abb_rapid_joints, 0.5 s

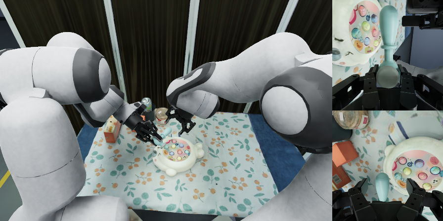R joints 15 5 10 -138 41 149 -22, 468 9 161, 5 40 -92, -53 -77 -36, 70. L joints 5 17 -3 -131 -49 100 9, 393 87 152, -42 -78 -47, -9 -48 87, 34. Camera -134 37 822, 73 1 -68, 3 -100 1
T_ROB_R: MoveAbsJ [15.3,4.7,9.6,-138.1,40.7,149.4,-21.6], vmax, fine, tool0;
T_ROB_R: g_MoveTo 69.6;
T_ROB_L: MoveAbsJ [5.2,17.0,-2.7,-130.9,-49.5,99.5,8.8], vmax, fine, tool0;
T_ROB_L: g_MoveTo 33.8;

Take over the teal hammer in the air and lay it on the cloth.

T_ROB_R: MoveAbsJ [16.3,7.9,11.3,-137.1,44.2,152.4,-22.9], vmax, fine, tool0;
T_ROB_L: g_MoveTo 0.2;
